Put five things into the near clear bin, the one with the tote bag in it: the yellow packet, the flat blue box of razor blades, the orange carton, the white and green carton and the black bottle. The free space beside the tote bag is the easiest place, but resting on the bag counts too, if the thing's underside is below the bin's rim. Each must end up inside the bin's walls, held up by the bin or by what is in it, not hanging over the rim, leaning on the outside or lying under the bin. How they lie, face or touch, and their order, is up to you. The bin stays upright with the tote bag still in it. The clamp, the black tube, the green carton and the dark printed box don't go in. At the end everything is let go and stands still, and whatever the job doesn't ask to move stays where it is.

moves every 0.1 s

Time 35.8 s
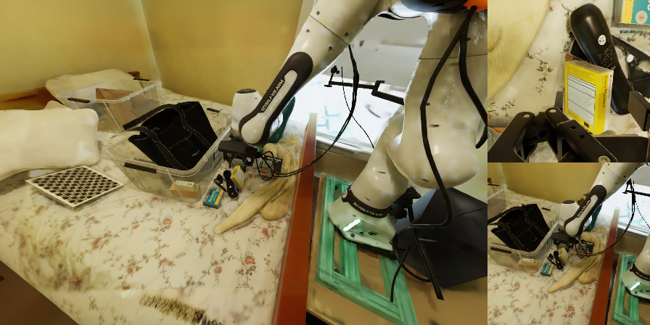C538 R504618386497600501403497523068e576471347

R502498499
R501497499
R501497499
R501497499
R501497499
R501497499
R501498499
R502498499
R502499499
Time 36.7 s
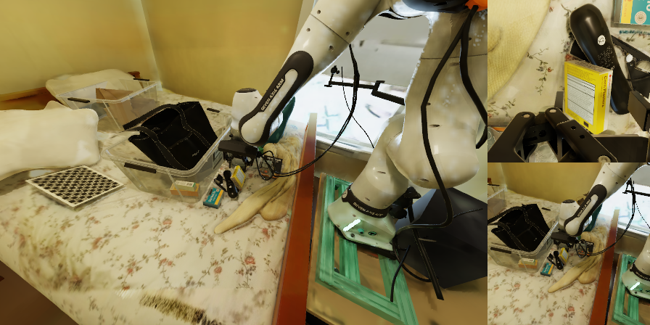C538 R503618386497600501403497523068e576471347

R502500499
R502500499
R502501499
R502500499
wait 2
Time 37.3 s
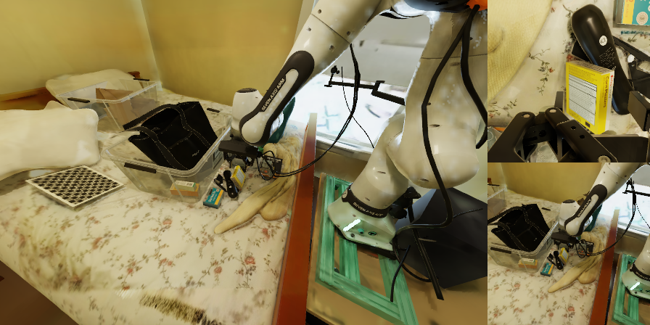C538 R504618386497600500403497523068e576470347

hold
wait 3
R495512502
R490523503501500501500
R487534504
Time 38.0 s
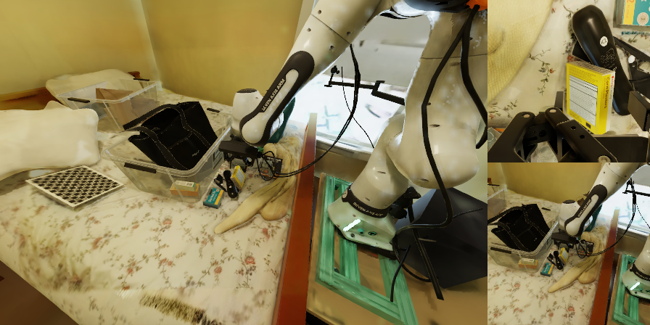C538 R504619386497600500403497524068e575471347

R484544505
R485546506
R485544507
R487536507
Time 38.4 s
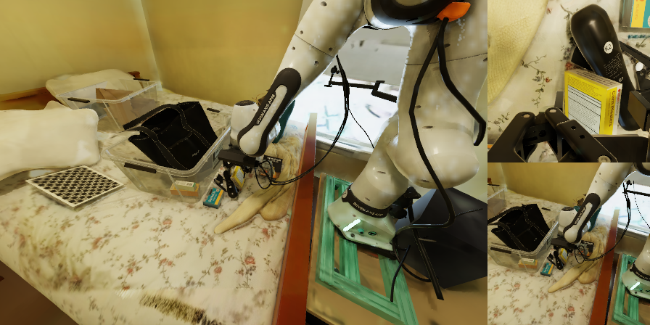C538 R503628385497600501403497524068e569476350

R490528507
R492520506
R493514506
R497509504501500502482
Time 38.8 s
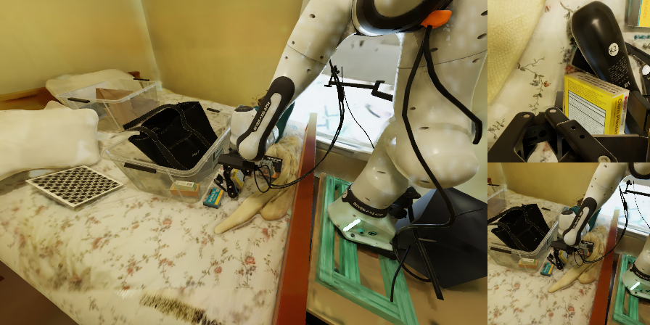C538 R503632385497600501403497524066e565478351

R502506503501500502482
R508503501501500502466
R514500499501500501476
R512499499500499501460
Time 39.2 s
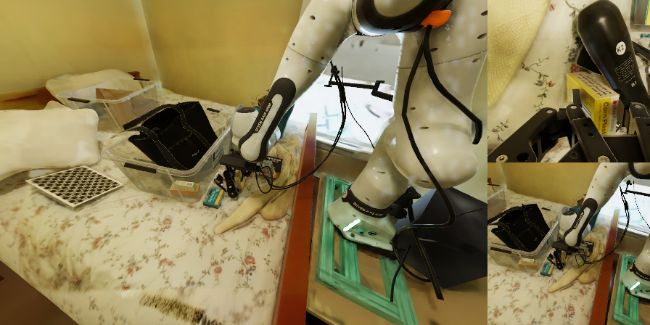C538 R506633385497600501403497524033e566478351

R507498500501499501463
R502497502501499502470
R499498502501500502475
R499499502501500502475
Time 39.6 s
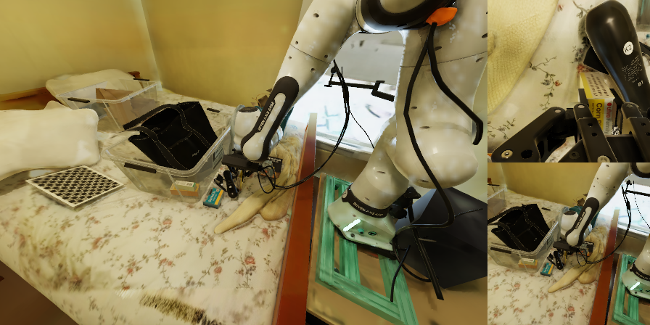C538 R507632385497600501403497524025e567477351

R499499502501500502475
R500485502
R501472501
R501457500
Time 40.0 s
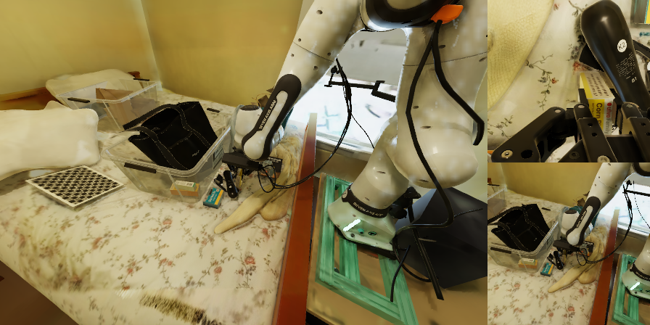C538 R506629385495600502403495524025e569475350

R504447499
R506458498
R507472498
R508488497500499497490
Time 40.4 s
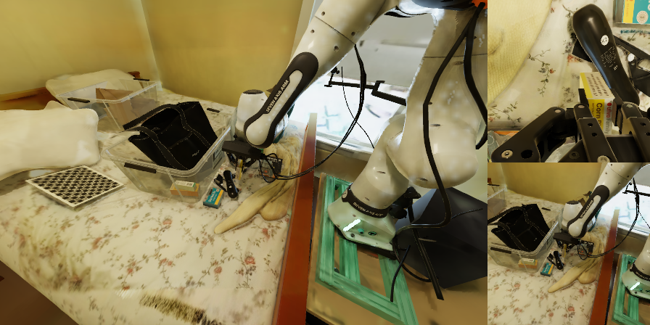C538 R506617385493600501403493525025e578470347

R507498498500499496490
R506502499500499496490
R504502500500499497490
R502501501
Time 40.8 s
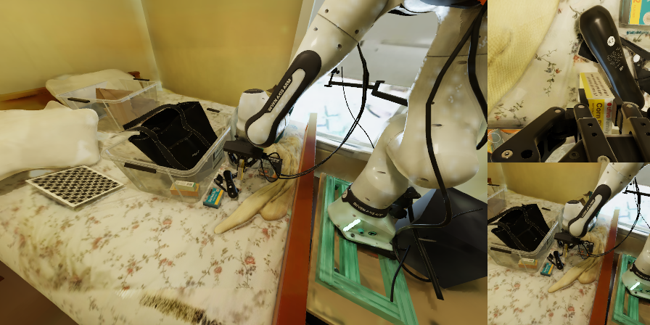C538 R507617385495600501403495524025e579469346

hold
hold
R498500501
R497500501
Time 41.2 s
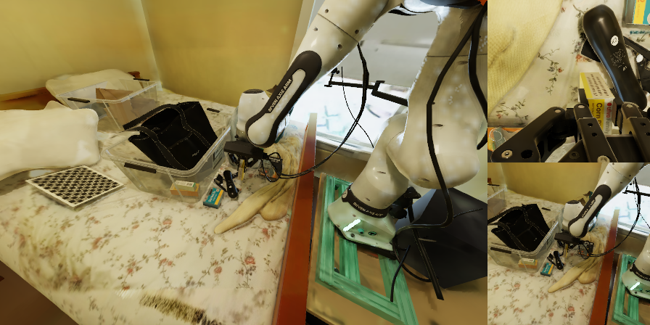C538 R508617385496600501403496523025e579469346

R497500501
R497500501
R498500501
hold
hold
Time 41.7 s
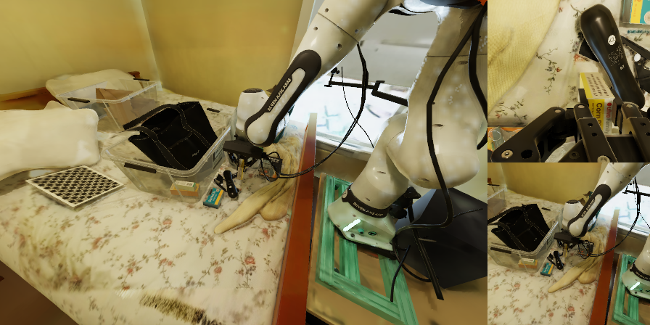C538 R507617385495600501403495524025e579469346

hold
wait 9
R499486499
R499472499
R499448494500499498490
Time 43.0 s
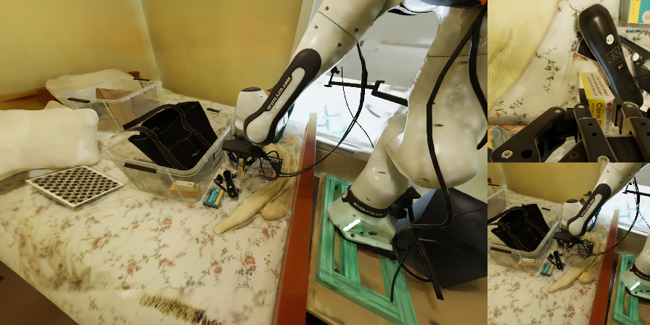C538 R507615385497600501403497524025e580468345

R500426490500498497490
R500409485500498497490
R501401482499498497490
R498401480499497497490
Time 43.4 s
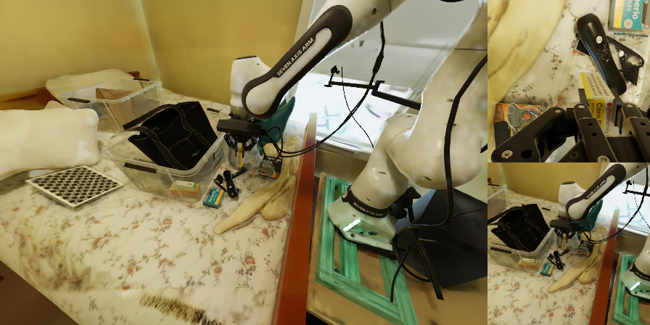C538 R505592383501600501402501522025e593463340

R494405480499497496490
R473420484499497496490
R454434487499497495490
R432460493498497495490
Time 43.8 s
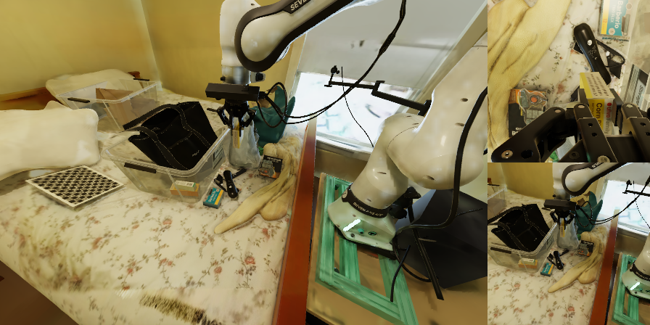C538 R498566379505600500402504519025e599462337

R417481498498497495490
R406500503498497495490
R400511504497498495490
R403524504496498494490
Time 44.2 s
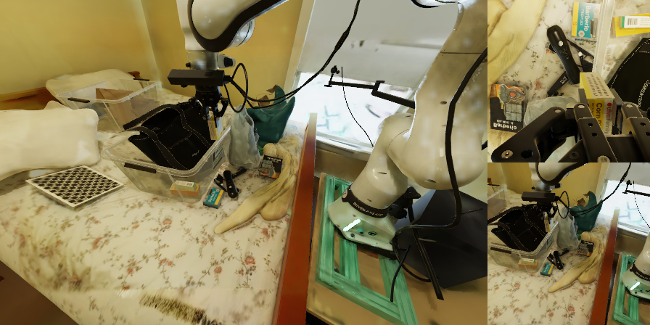C538 R475561381508600501402508517025e580468341

R407532504496499494490
R428547501496500494490
R447558499496502493490
R470566497496503493490
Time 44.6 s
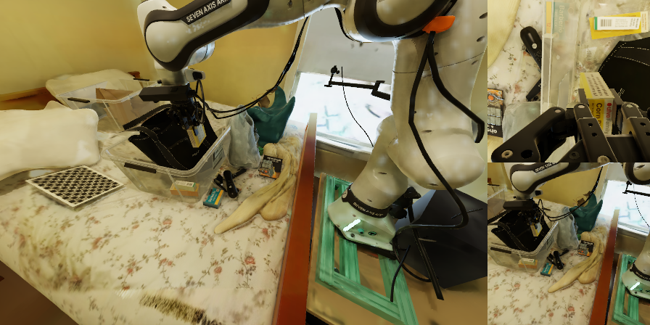C538 R457575383516599501403515518025e559482347

R484568495496503494490
R494567494496503494490
R497566494496503495490
R497562495497503496490
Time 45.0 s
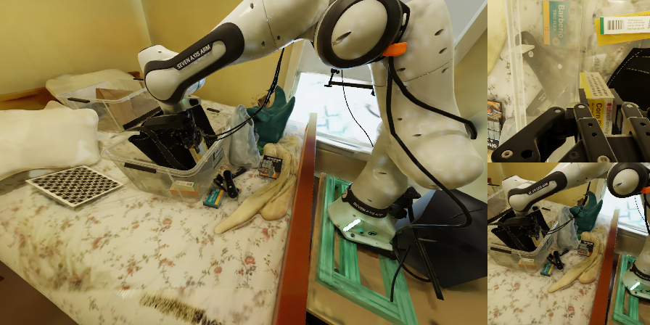C538 R458596383525597498405525521025e550493349

R496560495497503497490
R495552496498502500490
R495546496498501502490
R496540495498501503490
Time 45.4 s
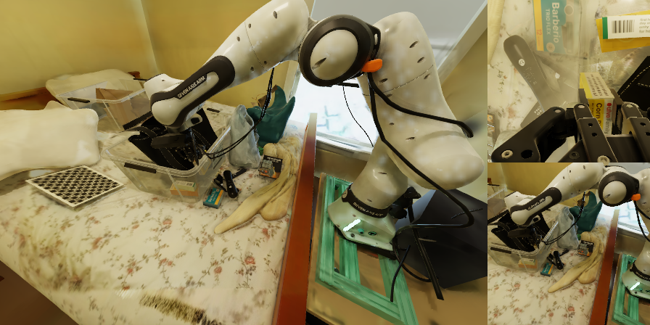C538 R459612383529596498407529523025e545500350

R499537494498501503490
R500533493498500503490
R502531492497500503490
R502525492497500503490
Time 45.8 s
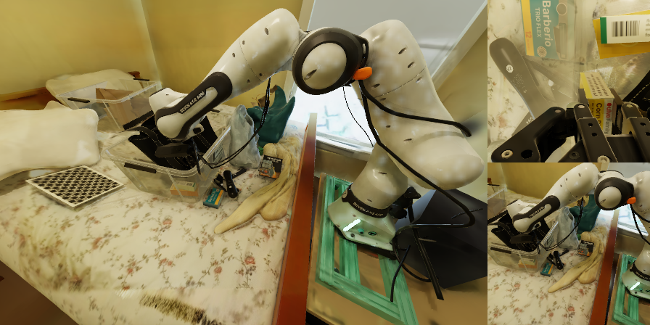C538 R460621383529596498407529523025e543504351

R501520492497500503490
R500513493497500503490
R499508493498500504490
R498504493498500504514
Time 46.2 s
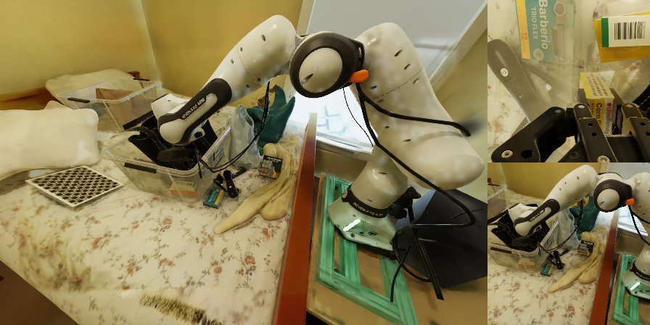C538 R461625383529596498407529523025e542505351

R498502493498501503508
R499501493497501503508
R499500493497500503500
R500500493498500503500
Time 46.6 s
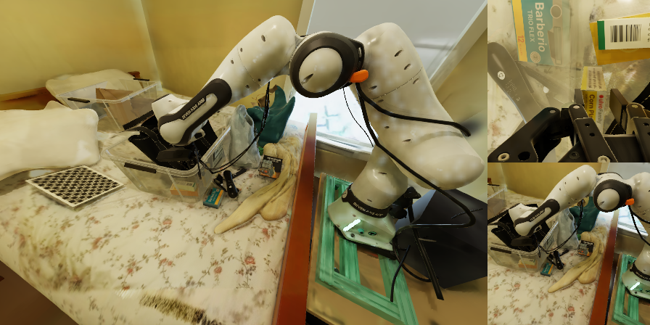C538 R460626382527596497407527524032e542505351

R501499495
R503498496
R502496498
R502496499
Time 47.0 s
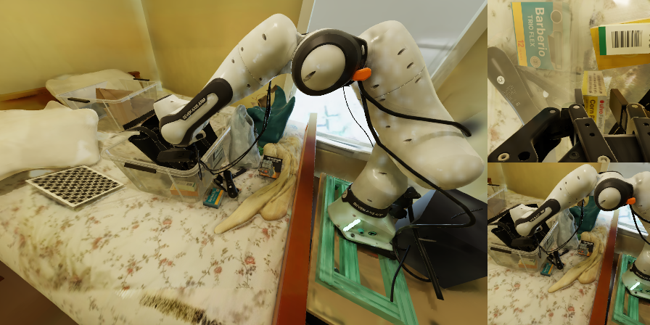C538 R460626381526596496406526523032e543504351

R501497500
hold
hold
R499502500
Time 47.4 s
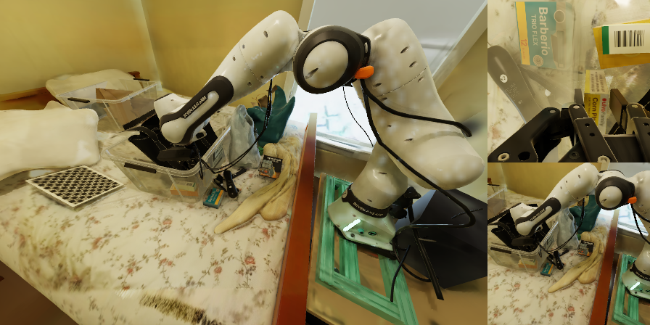C538 R461625381526596496406526523032e543503351

R499502500
R499502500
R499502501
R499502501
R499502501
R499502501
R499502500
R499502500
R499502500
R499502500
R499501500
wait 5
R495486502
R492472503499501500500
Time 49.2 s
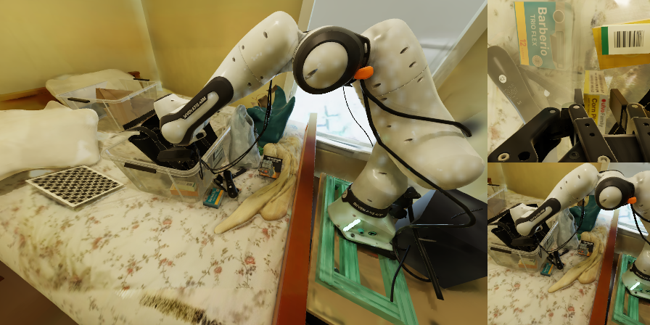C538 R460624381525597496406526523032e543503350

R487448504
R487427504498500500500
R488411502499498503500
R490403500499496506500
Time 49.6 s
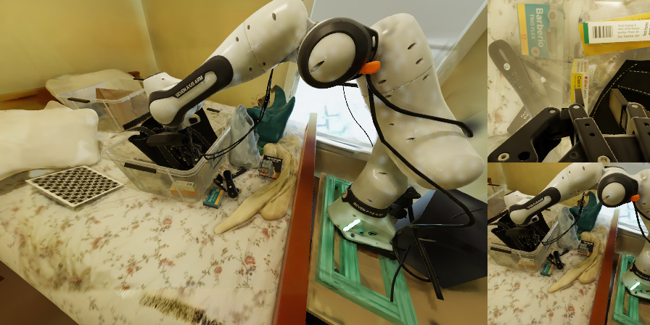C538 R453607383522598497405522522032e546499350

R503403498499495509500
R515405496499494509500
R547427495498487508512
R575448495497480507512
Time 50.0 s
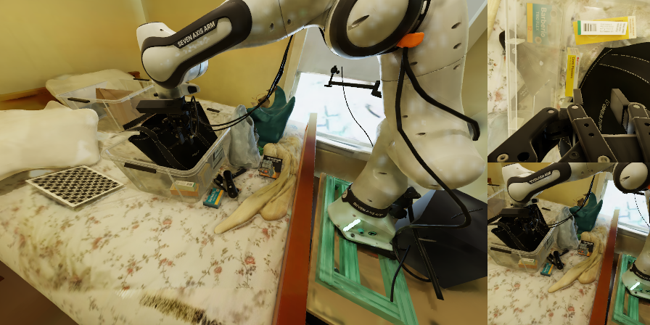C538 R453581384511599499401511513039e556485347

R597473497497477506519
R610490497498476506509
R614502495498476506518
R615508492499475507510
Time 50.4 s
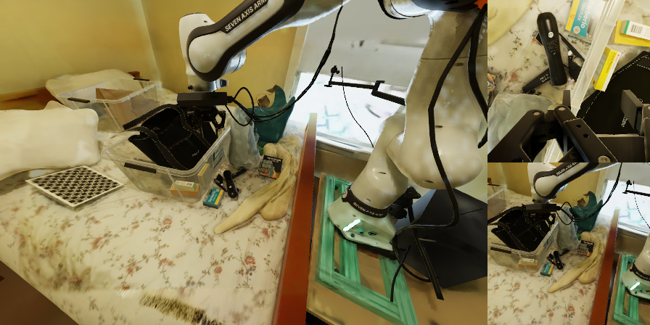C538 R477577386506600499401505490059e576470344

R599528491499479507513
R583546492500483506500
R554566493500489504500
R529580494500494502500
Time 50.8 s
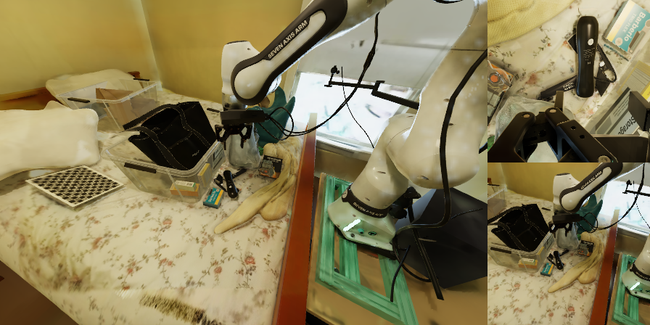C538 R498591385501600499403500474068e589465342

R509586497500497501500
R496589500
R491581501
R489571501
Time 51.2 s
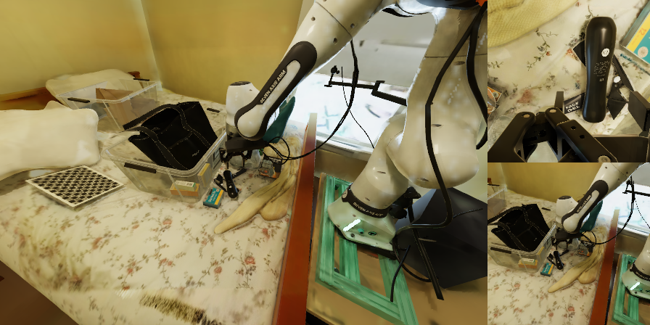C538 R500615384500600500404500473068e576470347

R490545500
R489523501
R490506500
R492497500
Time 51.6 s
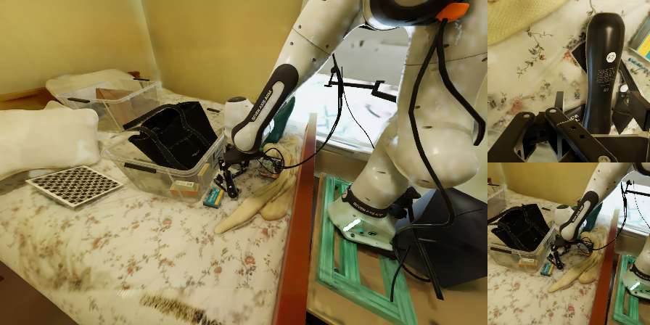C538 R499625385501600500404501473068e568476350

R494496498
R497497497
R499498497
R500498499
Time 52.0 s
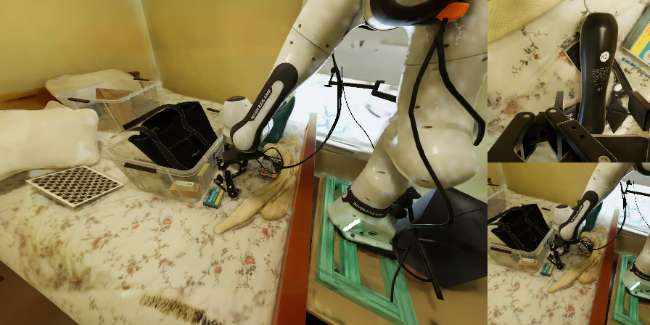C538 R497624384500600500404500472068e568476350

R501498500
R502498501
R502499500
R502499499
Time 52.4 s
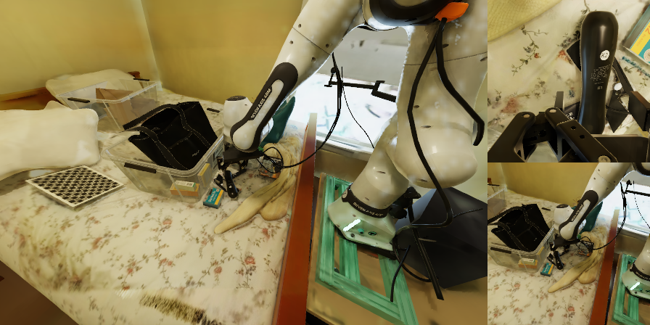C538 R497624385499600499404499472068e569476350

R501499498
R501499498
R501499499
hold
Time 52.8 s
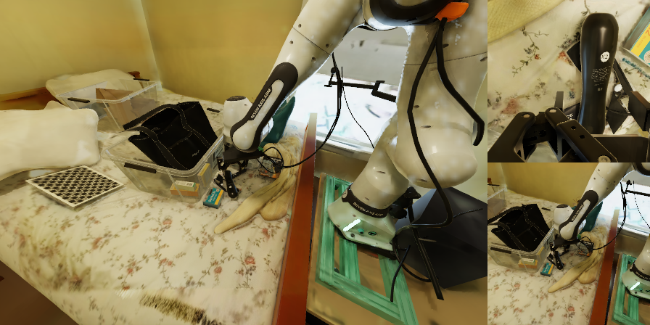C538 R497624384500600499404500472068e569476350

hold
hold
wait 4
R496512501
R492525503
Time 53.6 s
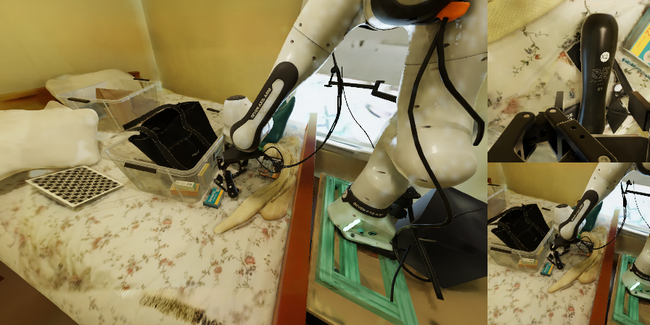C538 R498624384500600499404500472068e568476350

R489537504
R486548505
R486550505
R487548504
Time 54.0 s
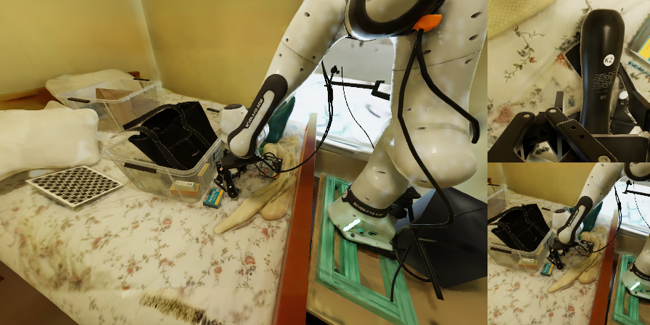C538 R497633385502600498404501472068e563481353

R491539502
R493530501
R494520501
R493513501501500503500
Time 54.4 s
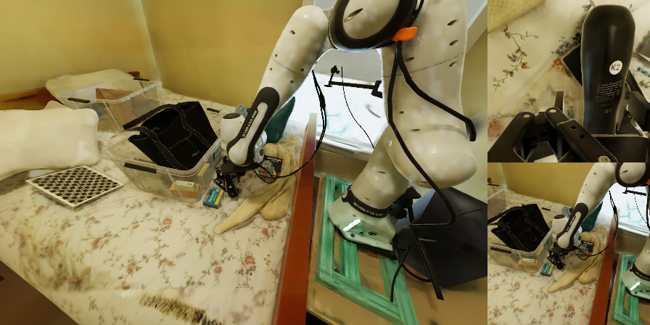C538 R496640385502600498404502472068e558485355

R493510502501500503460
R493509501501500503460
R494509501501499503460
R495510501501499502460
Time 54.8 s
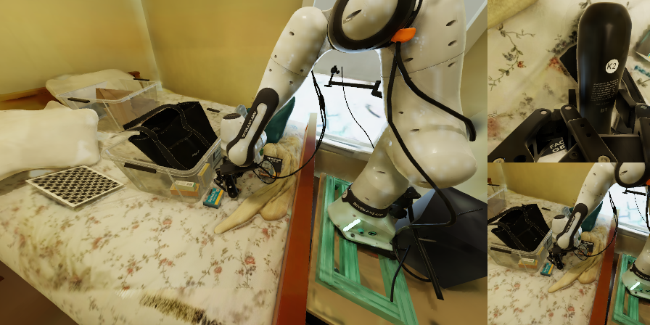C538 R495640385501600499404501472044e558486355

R497509501501500502460
R498509501500500501460
R498508501500500501460
R498508501500500501460
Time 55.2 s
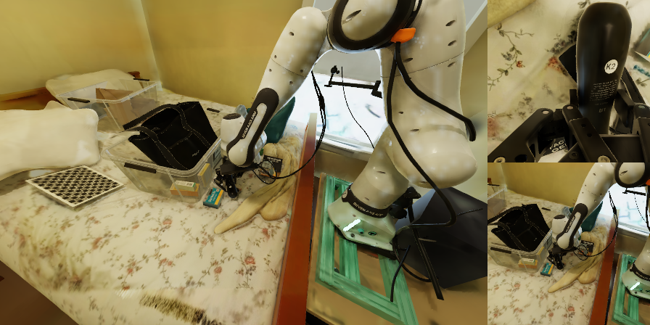C538 R495640385501600499404500472042e558486355

R498494501
R498480501
R498464501
R499449500
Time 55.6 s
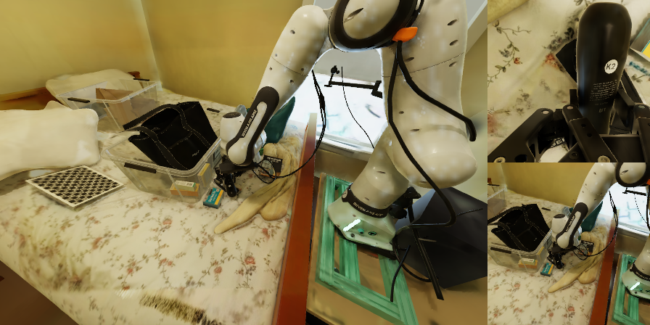C538 R494638386499600499404499473042e559485354

R502453499
R506463498
R510477496
R513487496
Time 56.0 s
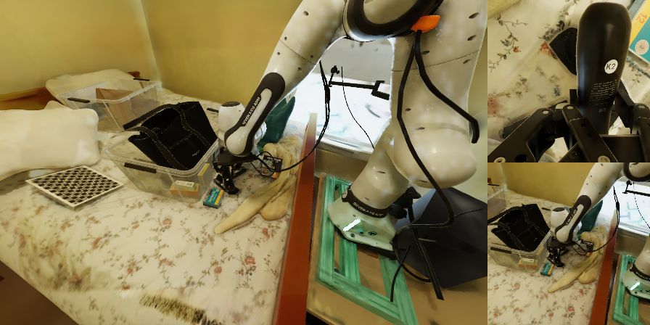C538 R492630386498600499404498472042e563480353

R513491496
R512491496
R509490497
R506490499
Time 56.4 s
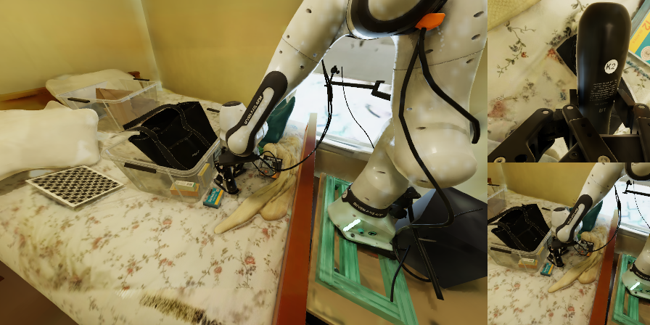C538 R494629385500600498404499473042e564479352

R504493500
R502497501
hold
R500503502
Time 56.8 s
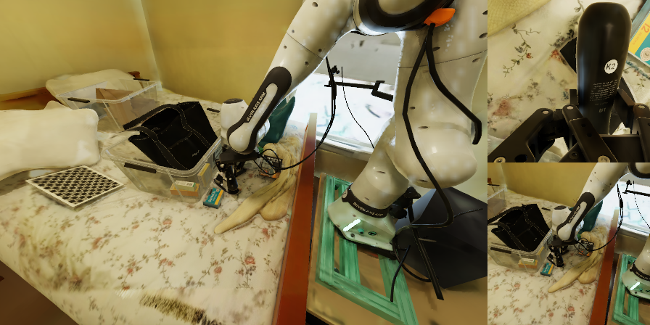C538 R495627385500600498404499473042e566478351

R499503502
R498503501
R498503501
R498503501
R498503501
R498503501
R498502501
R498502501
R497502501
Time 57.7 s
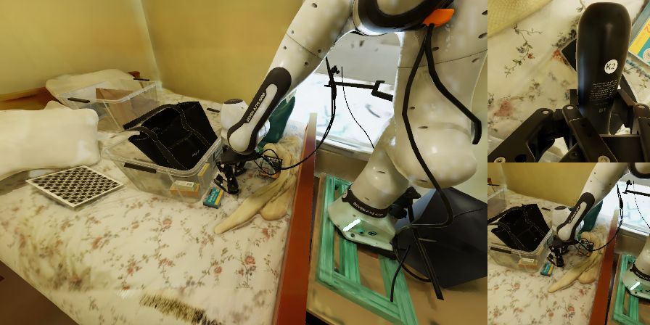C538 R496627385500600498404500473042e566478352

R497501501
R497500501
R497500501
R497500501
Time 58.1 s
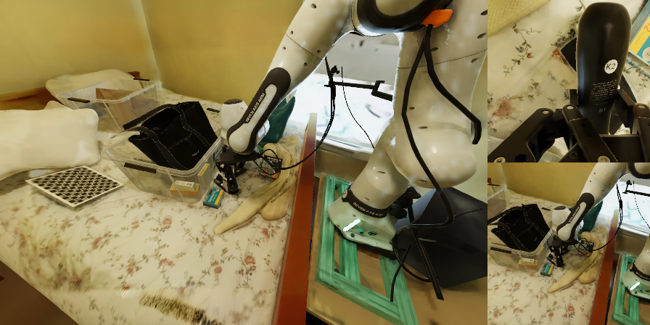C538 R495627385500600498404500473042e565478352

hold
hold
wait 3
R506487498
R512475497
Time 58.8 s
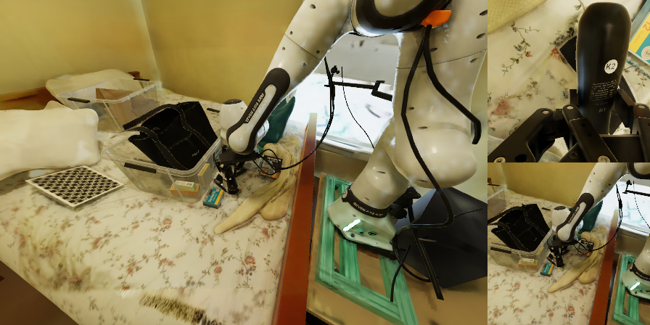C538 R494627385500600499404499472042e566478351

R520451493
R529430489
R530412482500506498490
R528402476501512496490
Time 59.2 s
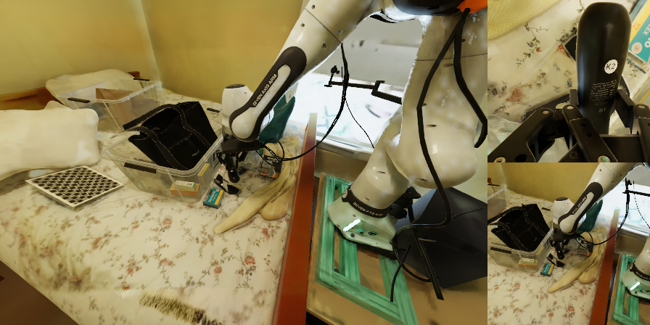C538 R497612385500600499404500474042e576471347

R521399472501517495490
R515402470502520495490
R497411473502521494490
R480419478502522494490
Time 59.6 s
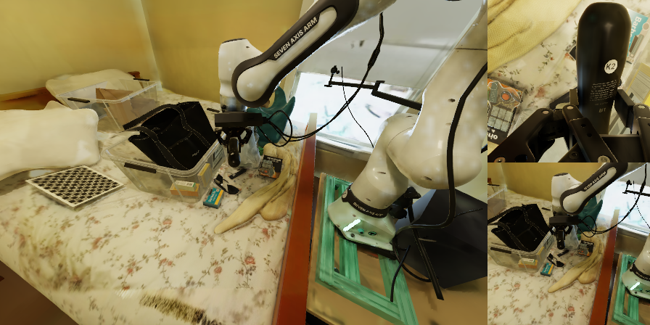C538 R497584378504600501400504491042e591463339

R454441486501520494490
R435461492501518494490
R421483498500516494490
R412499502500514493490
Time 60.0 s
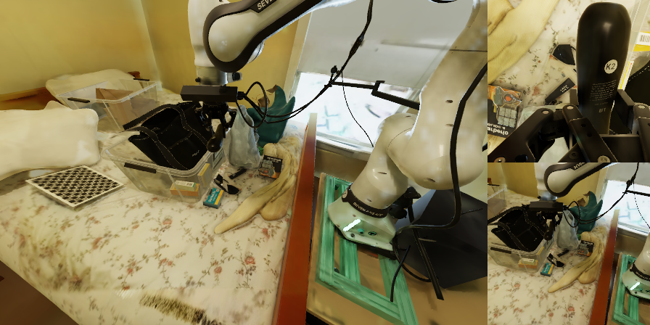C538 R481568375506600501400506507042e585466339

R411517504500514492490
R413528505500514492490
R432545504500513490490
R450556504499511488490
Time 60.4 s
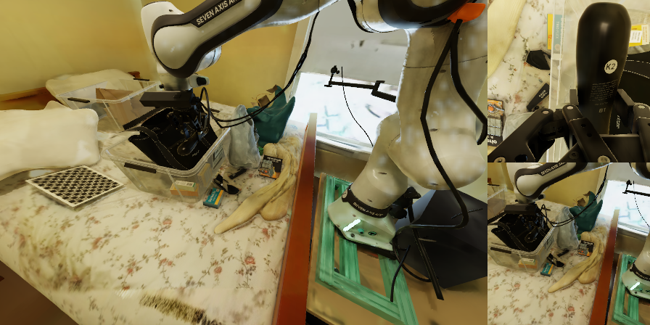C538 R459576376512599501403512519042e563479344

R472564504499509487490
R486566504500508487490
R496563504500508488490
R501558503500508489490
